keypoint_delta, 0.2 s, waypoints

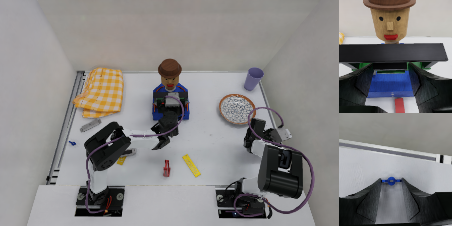R 473 903 373, 85 49 19, 21 2 -98, 39. L -8 756 545, -1 -3 100, 100 0 1, 69. Camera 935, -2 85 53, 100 2 0

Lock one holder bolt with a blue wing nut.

R491468513507500463491499539 L500501500458500500543500501
